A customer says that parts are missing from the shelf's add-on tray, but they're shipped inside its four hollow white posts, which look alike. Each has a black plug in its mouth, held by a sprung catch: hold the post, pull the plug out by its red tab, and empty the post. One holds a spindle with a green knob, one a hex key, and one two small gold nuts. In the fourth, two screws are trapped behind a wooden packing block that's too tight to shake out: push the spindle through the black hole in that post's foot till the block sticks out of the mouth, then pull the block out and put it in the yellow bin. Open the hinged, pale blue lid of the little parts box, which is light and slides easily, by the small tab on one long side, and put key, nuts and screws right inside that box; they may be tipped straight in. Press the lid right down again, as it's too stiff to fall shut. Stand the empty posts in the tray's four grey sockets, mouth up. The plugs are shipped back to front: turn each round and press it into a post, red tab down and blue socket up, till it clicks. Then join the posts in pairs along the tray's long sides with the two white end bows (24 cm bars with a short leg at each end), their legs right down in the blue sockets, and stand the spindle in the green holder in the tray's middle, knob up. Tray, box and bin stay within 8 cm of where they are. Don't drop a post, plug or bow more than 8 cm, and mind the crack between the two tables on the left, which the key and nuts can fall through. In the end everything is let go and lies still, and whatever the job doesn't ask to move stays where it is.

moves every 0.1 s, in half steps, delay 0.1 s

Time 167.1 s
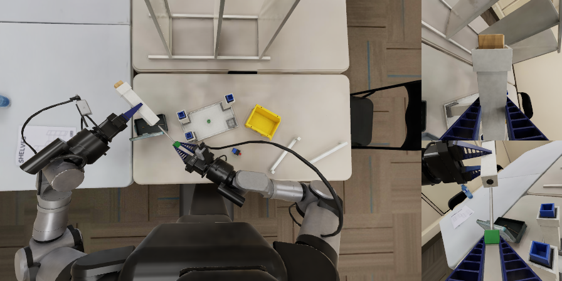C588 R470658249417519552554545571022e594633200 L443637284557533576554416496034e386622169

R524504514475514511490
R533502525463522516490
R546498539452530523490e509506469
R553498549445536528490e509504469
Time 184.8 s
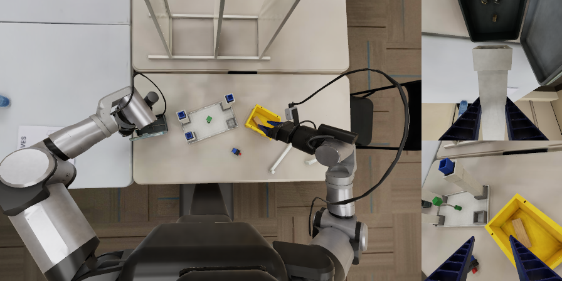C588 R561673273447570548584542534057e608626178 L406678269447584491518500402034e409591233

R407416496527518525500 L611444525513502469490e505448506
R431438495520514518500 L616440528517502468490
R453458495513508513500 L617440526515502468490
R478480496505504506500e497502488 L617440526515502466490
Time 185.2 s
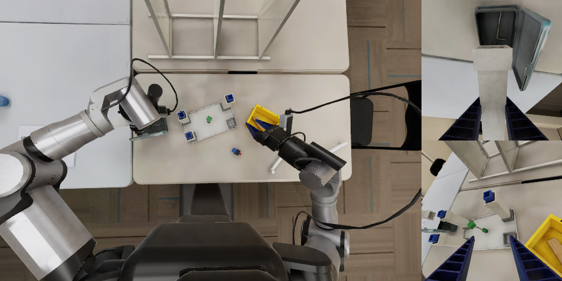C588 R544657273444550566581550531057e602633168 L432666274470595500518506402034e409582234

R494496497e506494497 L617440526517502466490
R500500498 L617444522515502466490
R500502498 L619448522512500465490
R500502500 L620460518512500463490
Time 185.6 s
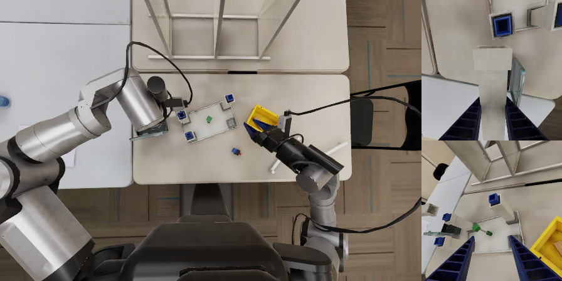C588 R543657273444550566581550531057e601633167 L456654279495599510521511403034e411579235

R502502500 L620470514512498463490
L619484506510498461490
L619496504510498457490
L619510500507496455490
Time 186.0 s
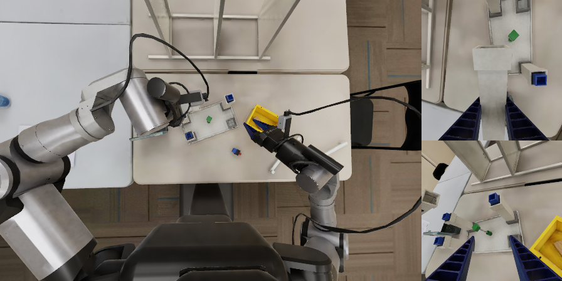C588 R543657273444550566581550531057e601633167 L478650282520596519526513404034e412580235

L618520494505494453490
L619534488505494451490
L619544486505494449490
L619552480501494448490
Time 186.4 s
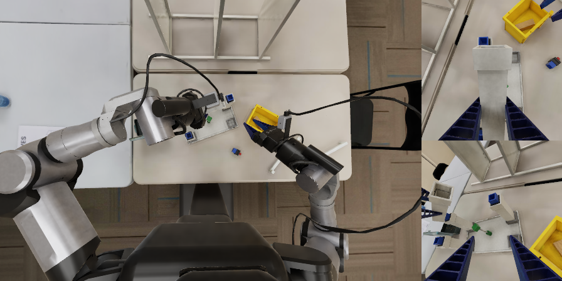C588 R543657273444550566581550531057e601633167 L504655282551582526535508407034e412591235

L617554480501494448490
L609554483501492452490
L601554484499492454490e540622462
L575540488499494466490e537596464
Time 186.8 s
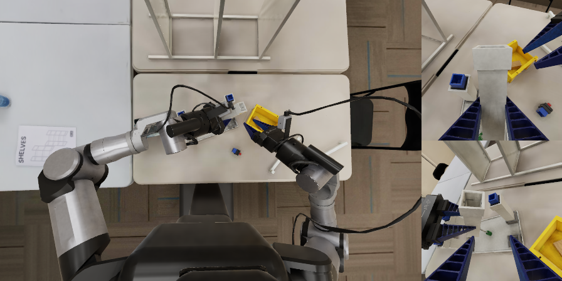C588 R543657273444550566581550531057e601633167 L528665279577556531540497408034e416611231

L546528495498494476490
L522508502501498488490
L504506500
hold
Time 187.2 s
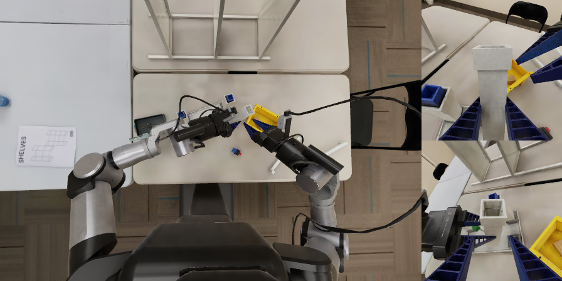C588 R543657273444550566581550531057e601633168 L537670278583545533541490409034e421623226

hold
R491510511500500502500
R482522522
R473524529502500502500
R471520531
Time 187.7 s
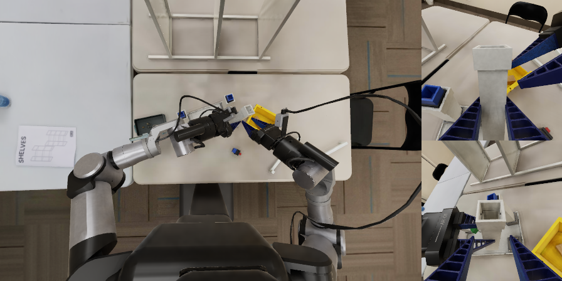C588 R541660276444549566581550531057e600635170 L537670278583545533541490409034e421623226

R473518527
R478514522
R487506511500500502460
R492500505500500502460
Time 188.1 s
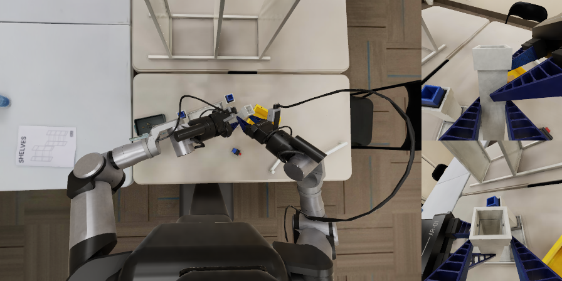C588 R537664281443549566580551531043e596638174 L537669278583545533541490409034e421623226

R496498502500500500460
R498498502500500500467
R498498502500500500467
R498498502500500500467
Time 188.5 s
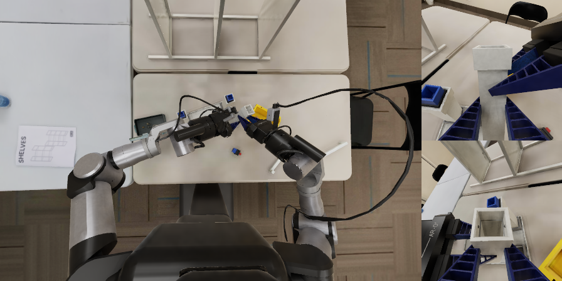C588 R537664281443549566580551531034e596638174 L537670278583545533541490409034e421623226

hold
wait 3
L502500500500500500518
L502500500500500500518
L502500498500500500515
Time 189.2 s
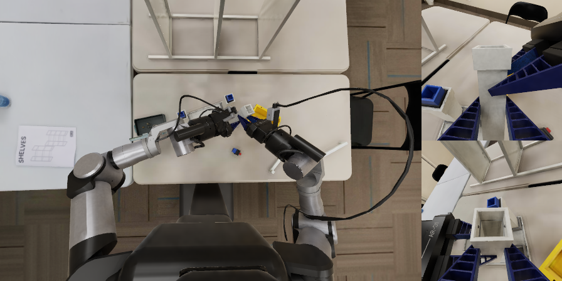C588 R536664281443549566580551531034e596638175 L537669278583545533541491409042e421623226

hold
hold
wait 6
L479486492
L458472484
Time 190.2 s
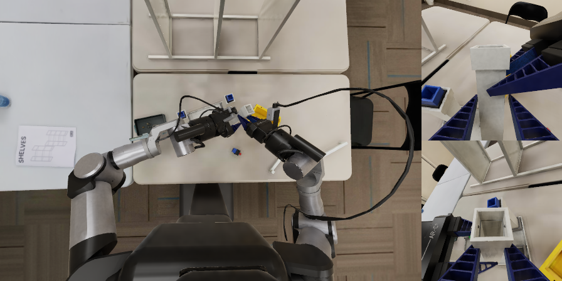C588 R536663281443549566580551531034e596638175 L536669277583545533541490409050e419623226

L434464485492494501500
L420462482484490504500
R500506498507502491490 L399466492471482507469
R500512498516504480490 L385472498459474510469
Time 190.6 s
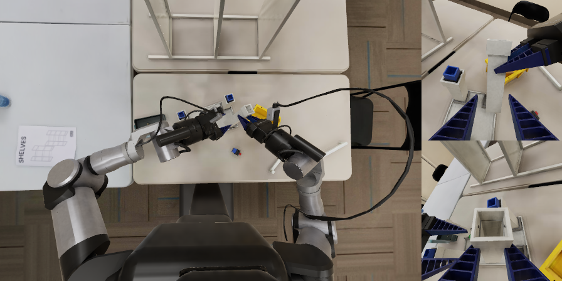C588 R537664281446549568582547532034e594639173 L518662274579552533549479416038e406615222

R491520493523504471490 L379474500459470514482e439444478
R491522493530504463490 L383476496459470514500e447446475
R489524491530504463490 L382490488461468516500
R489522491529506465490 L382500484464466520500
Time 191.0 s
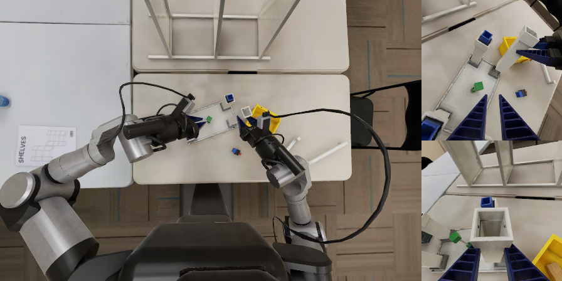C588 R537668281459546579591520535034e588643166 L495659273566568530567463436020e395605218

R489518491520504476490 L388512469466466524500
R491512493512502485490e475506474 L388522465471466527500
R500506498507500491490 L391532455471466529500
R496504496 L390538451471466531500
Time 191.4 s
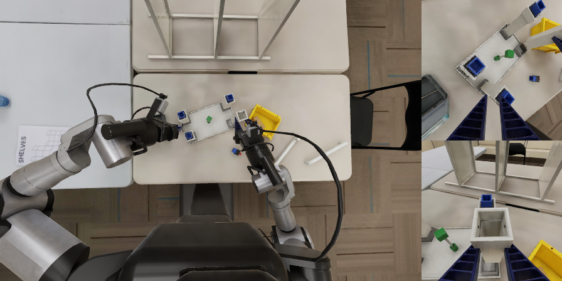C588 R535671280469540586594499534034e580645159 L468664265541588524590466472020e387594213

L392540449471466533500
L390540449471464533500
L397536452473468531500
L403534456475470529500
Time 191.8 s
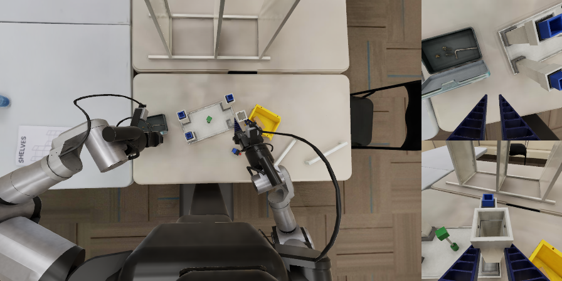C588 R535671280469540586594499535034e580645159 L448671255517598513599483498020e385590210

L429526471482476520500
L452516481489484513500
L475508491495492507500
L490504497
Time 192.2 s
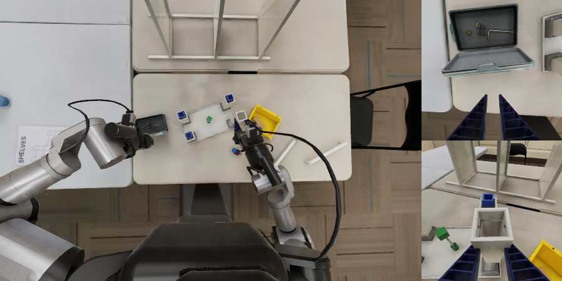C588 R535671280469541586594499535034e580645159 L435676249503600503599497514020e384590209

L496502500
L496502498
hold
hold
hold
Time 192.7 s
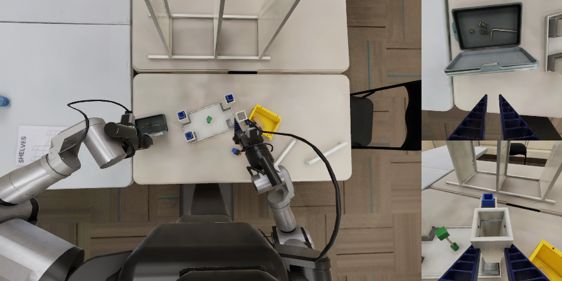C588 R535671280469541586594499535034e579646159 L434676249502600503599497515020e384590209

hold
R495516494492502497490
R489532487485504493490
R485524493492502497490
R492518499
R498518502
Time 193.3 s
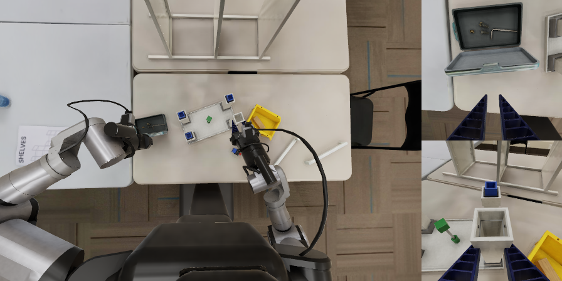C588 R534676278472547583594498533034e577647159 L434676249502600503599497515020e384590209

R498520500e508498501
R500524500e510496501
R500526500
R500530500
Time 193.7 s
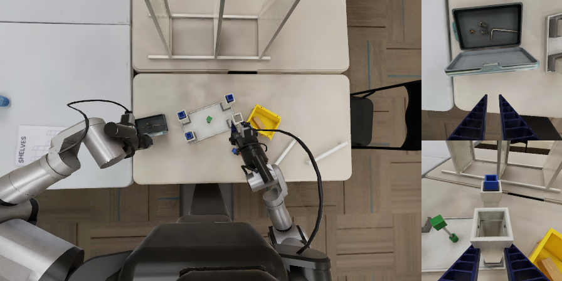C588 R534680278471547584594499533034e578646159 L434676249502600503599497515020e384590209

R500536500
R500522500
R500508498
hold
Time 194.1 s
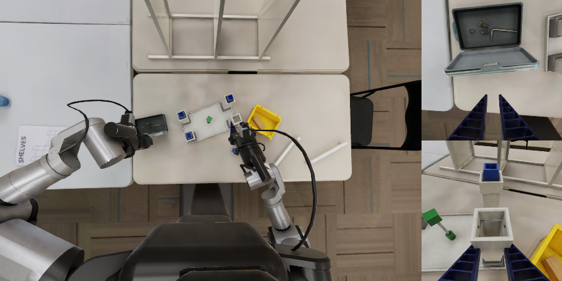C588 R534685278472547583594498533034e577647159 L434676249502600503599497515020e384590209

hold
R500502500498500500522
R500502500498500500522
R500498502500500500517
R500498502
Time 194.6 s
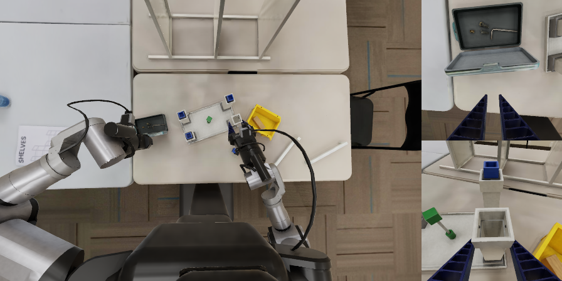C588 R534686278472548583594499533054e577647159 L434676249502600503599497515020e384590209

hold
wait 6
R506486479 L499518508
R514470458 L497538514
R515474446496494502500 L497540514
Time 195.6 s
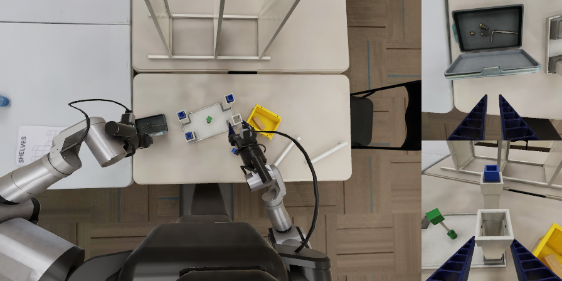C588 R534683276471547583594498533054e579645157 L434679250502600503599497515020e385591210

R509480447492488505500 L497530514
R502496441483472508491 L496516522
R493508434473458513491 L495508529
R497512436468450505495 L489502551
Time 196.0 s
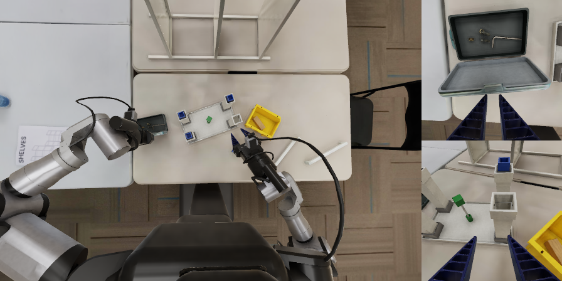C588 R534681263455553572588509547048e595634157 L433684254502600502599497515020e387595212

R495520430464446500500 L487498570
R500528446464456480500 L484508582
R506536461464466460500e510472616 L483518584
R499534474466470445500e475510631 L484536574
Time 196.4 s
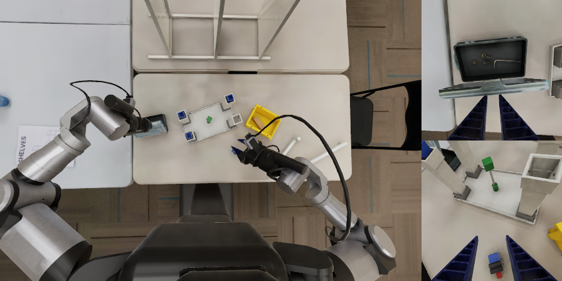C588 R534686249442573536569521570046e614616179 L430686267502600502599497514020e392598218

R504538483471474435500 L485550566
R499534486473474434500 L490548543
R501536486471474433500 L493540527
R503536488471474435500 L498528516
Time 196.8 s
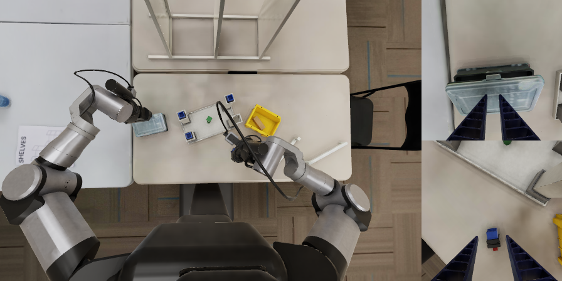C588 R535694244479598506561508579046e600621207 L427696278502600502599497515020e400604224

R505534487471476437500 L499520510
R505526491479484454500e397486575 L501514506
R504518496489490469500e431476551 L502512502
R510508503496496482500 L502508502
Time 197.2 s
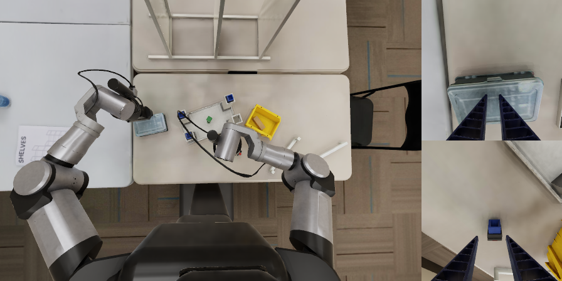C588 R535700241518598488550501587046e577623226 L427699280502600503599497515020e402607225

R504502500 L502508500
R504502502 L504508500
L504508500
L504508500
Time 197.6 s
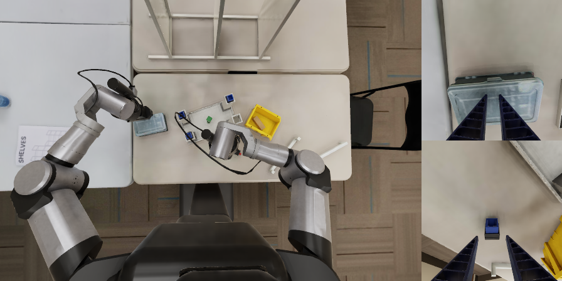C588 R536701242523597487549500587046e573622228 L427699280502600503599497515020e402607225

L504508500
L504508498
L504508498
L504508500
L504508500
L504508498
L504508498
L504508498
R506522497 L504508498
R511546493 L504508498
R515552488 L504508498
R513546489e504496502 L504508498
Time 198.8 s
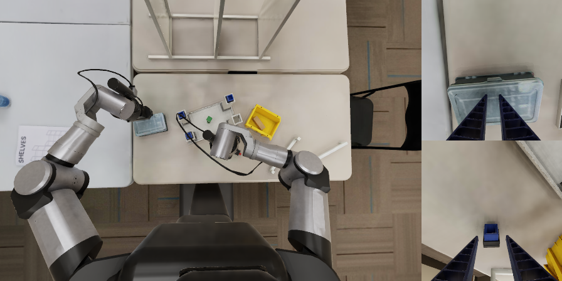C588 R537707241523597488549500587046e573623227 L427699281502600503599497515020e402607225

R507524493500502500460e505488508 L504508498
R510504503502502498460 L504508498
R502500502500502500470 L504508498
R502500500500500500477 L504508498
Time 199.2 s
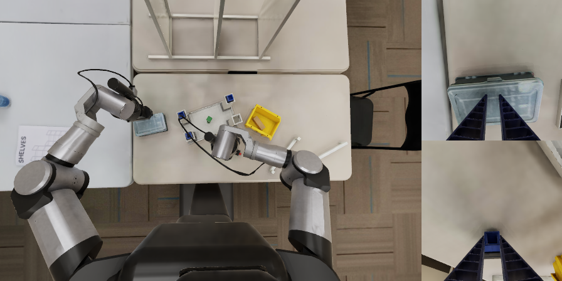C588 R538711240523597487550500587024e574622228 L427699281502600503599497515020e402606225

R502500500500500500477 L504508498
R502500500500500500477 L504508498
L504508498
L504508498
L504508498
L504508498
L504508498
L504508498
L504508498
L504508498
L504508498
L504508498
L504508498
L504508498
L504508498
R500474502 L504484498
R500448502 L504460498
R504436520515506512490 L515422492505502485500
R509438531526510521490e580444496 L531398487509502473500
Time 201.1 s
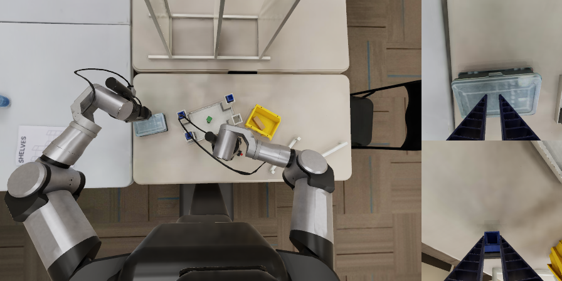C588 R538705241521597489551499586024e578619228 L427694279504600502599495515020e399604223

R519434544540516532490e613436468 L535392472512500463519
R520426558553520543490 L548394463513502454519
R526424556555524547490 L544394461515502454510
R523424552553522547490 L546394459515502454500
